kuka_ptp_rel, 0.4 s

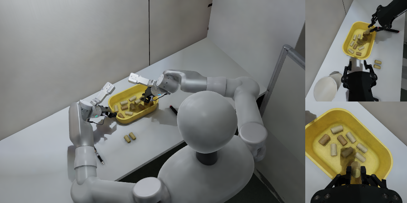R joints 80 32 -82 -86 89 60 -24, 573 -64 121, 52 20 -83, 66 -72 23, 18. L joints -61 34 50 -70 -15 44 -64, 577 122 125, 28 -58 -76, -90 -43 0, 48. Camera -460 494 1695, 51 -30 -81, -51 -86 0

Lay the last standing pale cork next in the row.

R: PTP_REL {A1 -11.46, A2 0.57, A3 3.39, A4 -17.40, A5 10.99, A6 -18.89, A7 -32.89}
R: GRIP(13.4)
L: GRIP(47.7)
